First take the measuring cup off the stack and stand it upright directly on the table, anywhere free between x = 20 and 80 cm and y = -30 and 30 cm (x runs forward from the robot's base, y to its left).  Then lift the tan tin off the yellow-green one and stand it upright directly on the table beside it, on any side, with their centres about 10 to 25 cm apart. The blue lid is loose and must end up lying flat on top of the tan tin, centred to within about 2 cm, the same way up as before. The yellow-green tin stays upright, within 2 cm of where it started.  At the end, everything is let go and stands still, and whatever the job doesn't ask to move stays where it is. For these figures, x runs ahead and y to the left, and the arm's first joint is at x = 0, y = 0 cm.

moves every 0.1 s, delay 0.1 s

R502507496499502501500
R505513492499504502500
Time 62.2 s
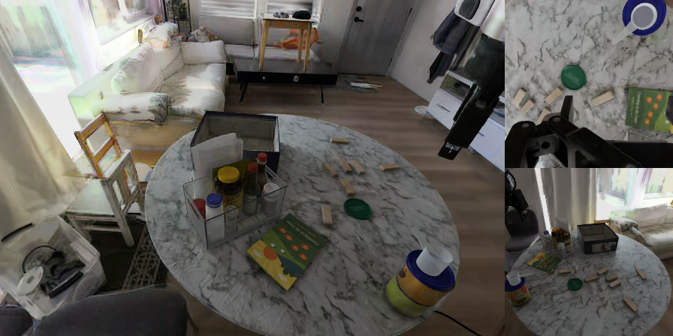C538 R585553343517597515437523426089e650479240

R510528483498509504500
R515539476498513506500
R519552468497516509500
R523560463497518511500
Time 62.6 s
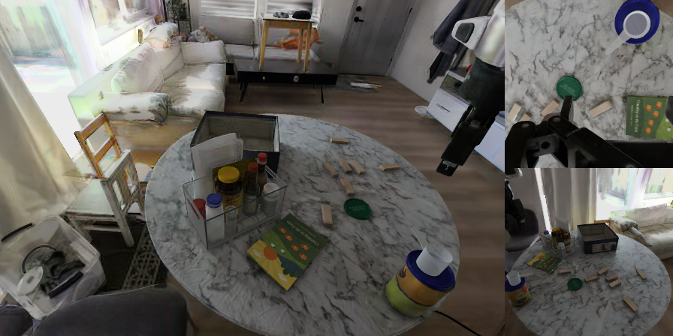C538 R588562339517598511431520430089e651479240

R525566462497521512500
R525569463498523512500
R521564469498523512500
R517557475498522512500
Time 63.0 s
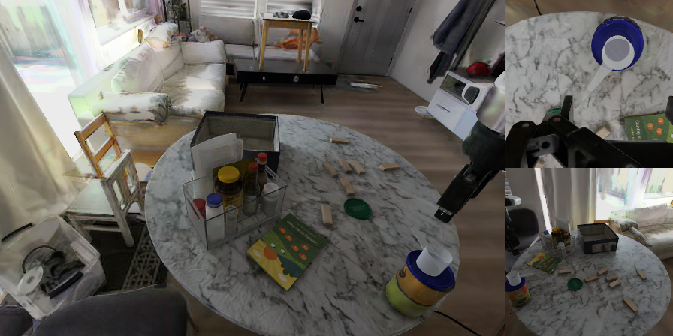C538 R593582329510599503418510444089e655480236

R511541484499517510500
R507528491500513508500
R503513497501509505500
R501504499502506504500
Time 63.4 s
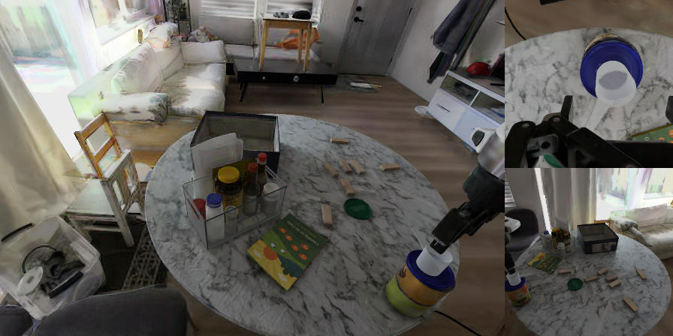C538 R597596324504600499410503457089e656480234

R500499501502504503500
R500498501502503503500
R500497501501503503500
R500497501501502503500
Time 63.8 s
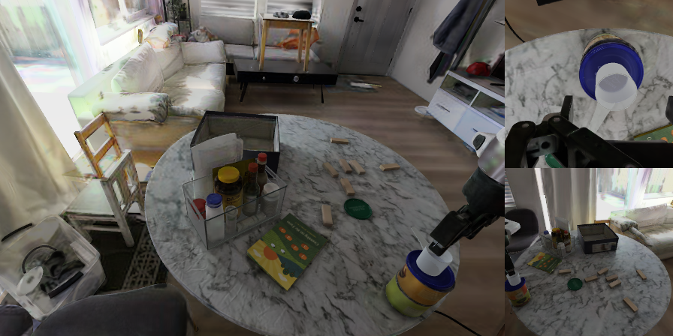C538 R597597324503600499409502459089e656480234

R501497501501502502500
R502498500
hold
hold
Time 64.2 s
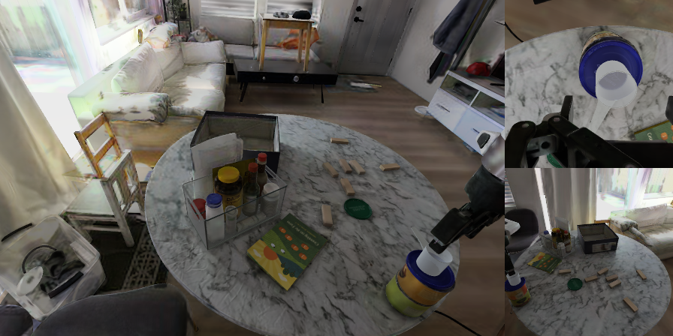C538 R597596324501600500408501461089e656481233

hold
hold
hold
hold
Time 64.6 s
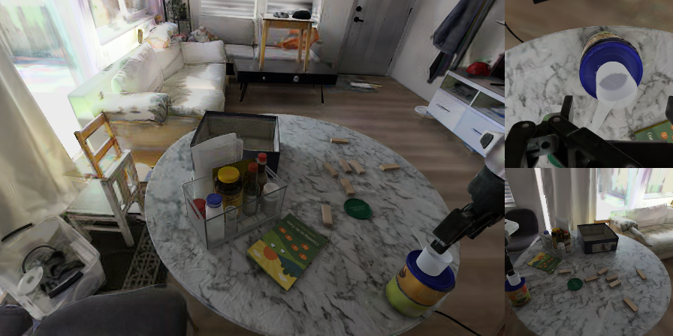C538 R597596324500600500408500461089e657481232

R499508500500499500481
R499516500500499500481
R499529499500500500484
R499539499499500499494
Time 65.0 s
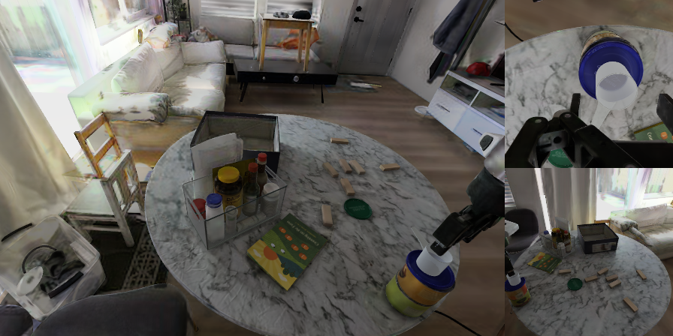C538 R597598323500600501408500461073e657481233

R499538499
R499533500
R498522502
R498512503
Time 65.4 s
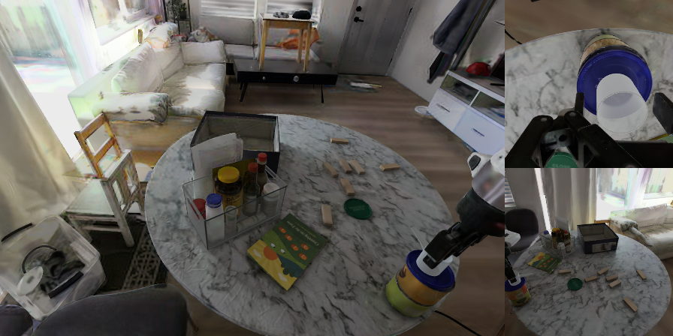C538 R597607322500600501408500461070e654480237

R498506503
R498503502
R498502502
R498503502
R498502502500500500460
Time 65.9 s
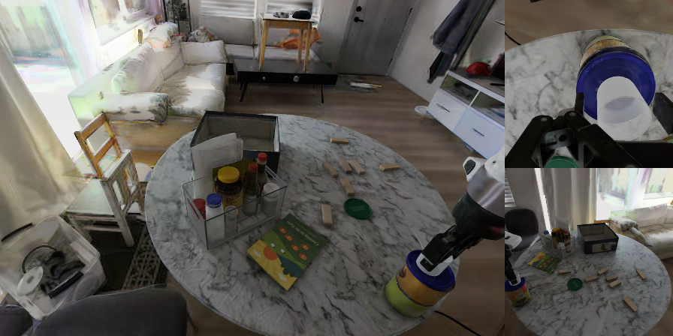C538 R597609322500600501408500461070e652479239

R498502502500500500460
R499501502500500500460
R499500502499500500460
R499499502500500500460
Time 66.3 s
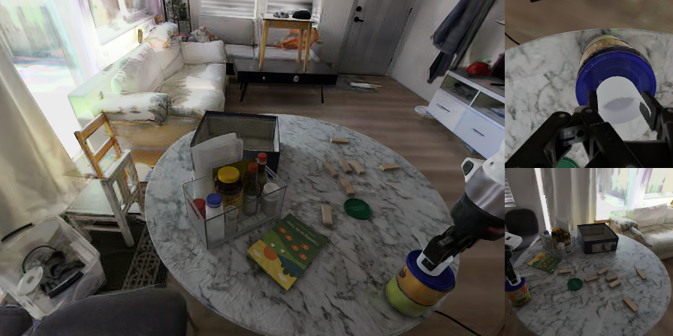C538 R597610323500600501408500461046e652479240

R500499501500500500460
R500491500500500499460
R501482499500500500460
R501477499
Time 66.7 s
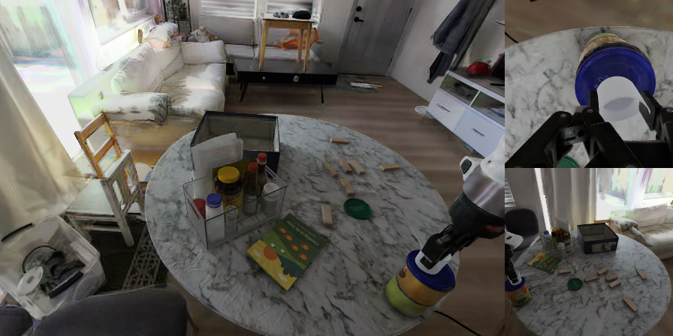C538 R597609324500600501408500461046e651479240

R503473496
R504477495
R505483493
R505489493
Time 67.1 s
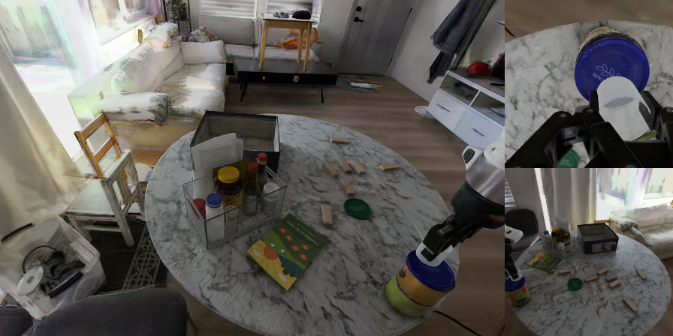C538 R596604325500600502408500461046e653479238

R506493492
R506494492
R506494492
R504494494
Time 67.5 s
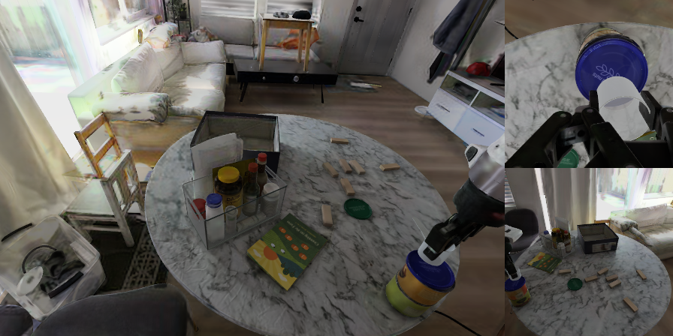C538 R596603324500600501408500461046e654480237

R503495496
R502498497
R502500498
R501502498
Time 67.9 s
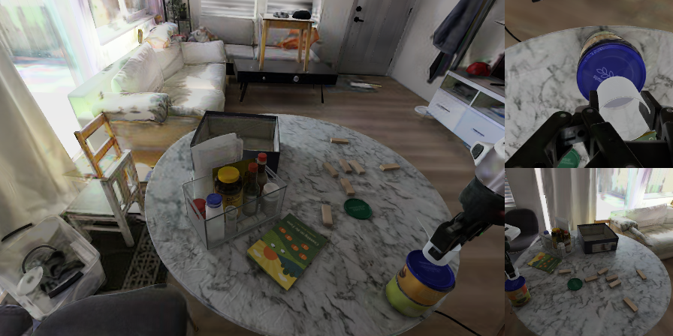C538 R597601323500600501408500461046e655480235

R501503499
R500502500
hold
R499501502
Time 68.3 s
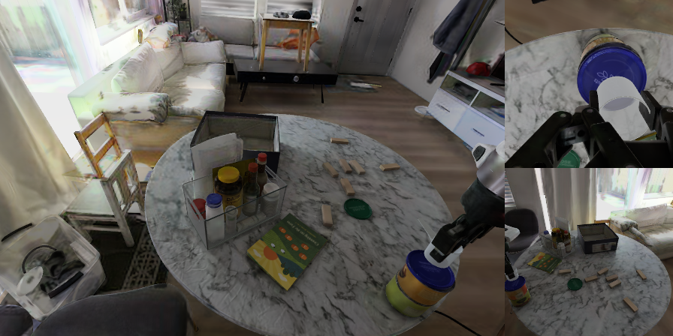C538 R597602323500600501408500461046e655480235

R499501502
R499501502
R499501502
R499501502
R499501502
R499501502
R499501502
R499501502
R499501502
R499501502
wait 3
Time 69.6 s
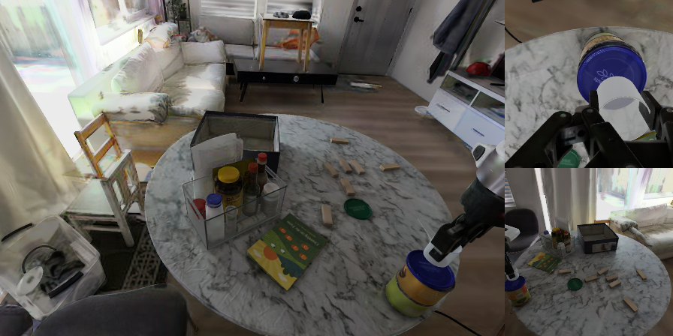C538 R597602323500600501408500461046e655480235

hold
hold
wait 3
R497499508
R494499515
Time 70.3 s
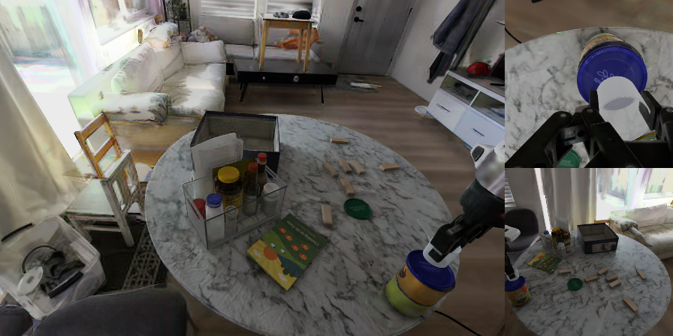C538 R597602323500600501408500461046e655480236

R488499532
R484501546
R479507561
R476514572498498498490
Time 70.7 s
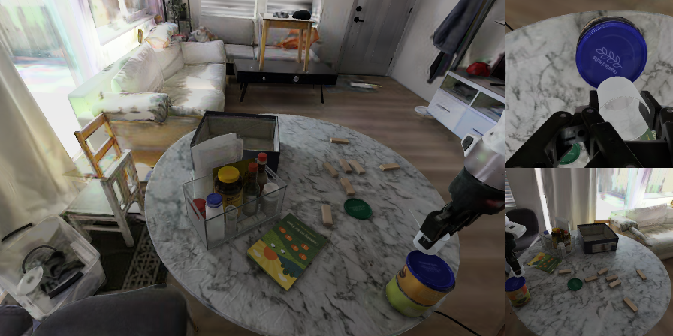C538 R594601331498600502407499462046e651479242

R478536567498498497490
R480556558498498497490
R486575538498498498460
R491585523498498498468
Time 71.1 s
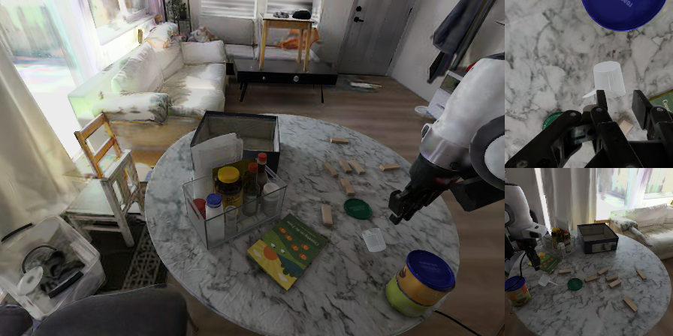C538 R588609348499600502407500463028e639479260

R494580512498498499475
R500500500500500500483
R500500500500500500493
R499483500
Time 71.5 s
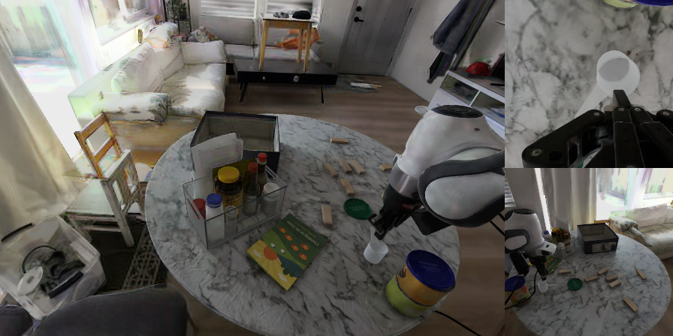C538 R588628352501600501407501462000e629485276

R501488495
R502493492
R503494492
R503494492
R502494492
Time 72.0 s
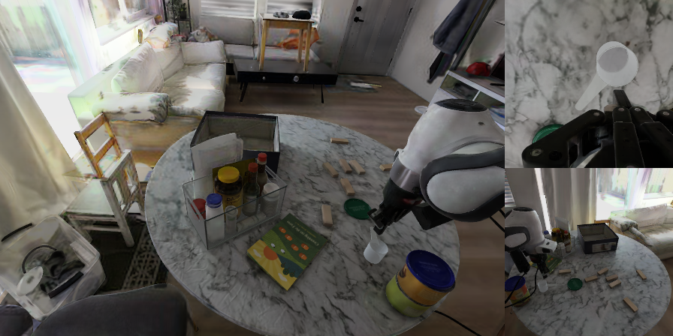C538 R587626353500600502407501463000e629484275

R501495494
R500497496
R500499498
hold
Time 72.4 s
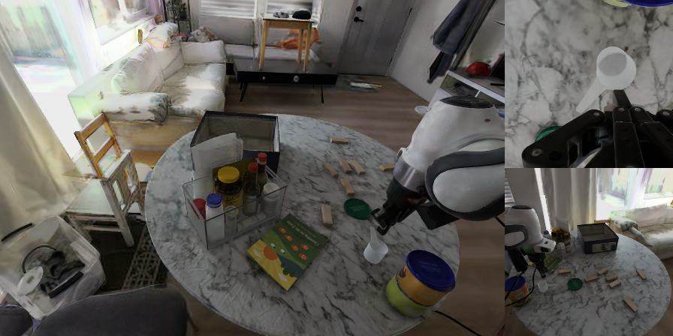C538 R588624352501600502407501463000e631483273

R499502500
R498502500
R498501501
R499501501
R499501502
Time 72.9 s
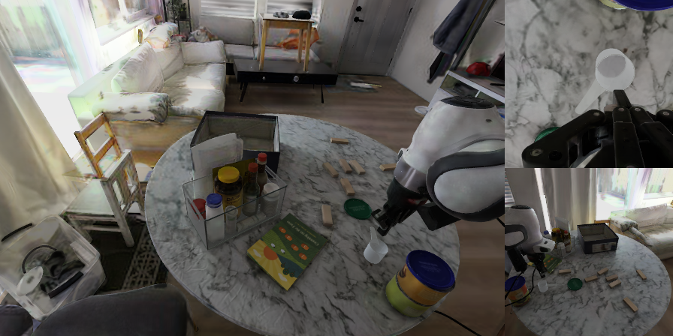C538 R588624351501600501407501462000e631483273

R500501502
R500501502
R501502499500503500540
R502503496500507500540
R503504493499511500540
R504505489499514500540
